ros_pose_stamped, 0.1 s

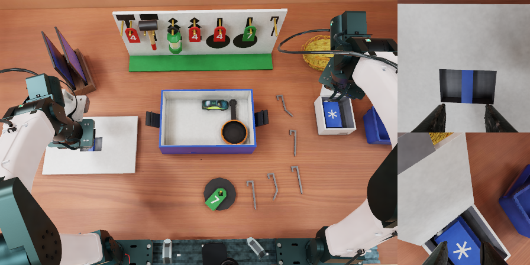R 393 -338 132, 20 -45 -87, -59 -76 25, 29. L 286 332 69, 14 4 -99, 2 -100 -4, 33. Camera 56 26 795, 32 1 -95, -1 -100 -1
right_pose: {position: {x: 0.3935, y: -0.3383, z: 0.1319}, orientation: {x: 0.924, y: -0.287, z: 0.167, w: 0.189}}
right_gripper: {position: 0.0289}
left_pose: {position: {x: 0.2856, y: 0.3322, z: 0.0691}, orientation: {x: -0.997, y: -0.006, z: -0.070, w: 0.019}}
left_gripper: {position: 0.0334}

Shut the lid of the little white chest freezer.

right_pose: {position: {x: 0.4131, y: -0.3356, z: 0.1424}, orientation: {x: 0.883, y: -0.436, z: 0.153, w: 0.085}}
right_gripper: {position: 0.0299}
left_pose: {position: {x: 0.2854, y: 0.3320, z: 0.0690}, orientation: {x: -0.997, y: -0.006, z: -0.070, w: 0.019}}
left_gripper: {position: 0.0322}
